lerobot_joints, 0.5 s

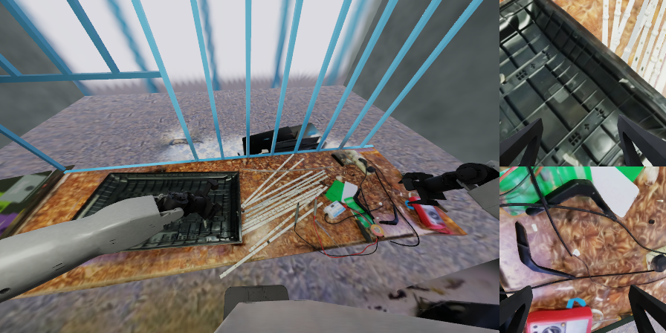R joints 30 -71 -27 94 12 1 71, 463 -647 179, 27 6 -96, 96 -8 26, 89. L joints 56 77 -86 -127 80 36 -16, 451 205 143, 43 -38 -82, -64 -77 2, 71. Torso joints -47. Base. Head 0 49. Camera 160 61 716, 66 -2 -75, -3 -100 1
{"right_j1.pos": 29.9, "right_j2.pos": -71.3, "right_j3.pos": -27.0, "right_j4.pos": 93.8, "right_j5.pos": 12.2, "right_j6.pos": 1.3, "right_j7.pos": 71.5, "right_grip.pos": 98, "left_j1.pos": 56.5, "left_j2.pos": 76.6, "left_j3.pos": -86.0, "left_j4.pos": -127.2, "left_j5.pos": 80.3, "left_j6.pos": 35.7, "left_j7.pos": -16.2, "left_grip.pos": 79, "t1.pos": -46.8, "forward.pos": 0.0, "left.pos": 0.0, "turn_left.pos": 0.0, "pan.pos": 0.0, "tilt.pos": 48.8}

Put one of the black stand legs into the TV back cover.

{"right_j1.pos": 33.2, "right_j2.pos": -71.4, "right_j3.pos": -28.0, "right_j4.pos": 93.5, "right_j5.pos": 12.6, "right_j6.pos": 1.4, "right_j7.pos": 73.7, "right_grip.pos": 68, "left_j1.pos": 53.8, "left_j2.pos": 91.6, "left_j3.pos": -85.7, "left_j4.pos": -128.1, "left_j5.pos": 76.1, "left_j6.pos": 27.4, "left_j7.pos": -6.4, "left_grip.pos": 94, "t1.pos": -64.7, "forward.pos": 0.0, "left.pos": 0.0, "turn_left.pos": 0.0, "pan.pos": 0.0, "tilt.pos": 48.9}
